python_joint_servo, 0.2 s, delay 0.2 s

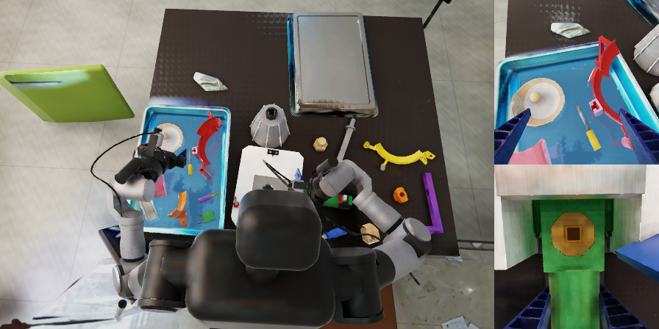R joints -31 -51 38 -106 -60 77 -130, 321 -189 35, 3 27 -96, 99 -10 0, 48. L joints -2 28 24 -125 48 73 103, 437 323 218, 79 -22 -58, -26 -97 1, 103. Camera -47 22 1341, 35 2 -94, 4 -100 -1
right.servo_j([-0.541, -0.898, 0.672, -1.842, -1.040, 1.347, -2.265])
right.gripper.move(0.048)
left.servo_j([-0.034, 0.494, 0.415, -2.187, 0.832, 1.266, 1.794])
left.gripper.move(0.103)

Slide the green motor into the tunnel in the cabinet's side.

right.servo_j([-0.557, -0.874, 0.685, -1.842, -1.023, 1.359, -2.241])
right.gripper.move(0.005)
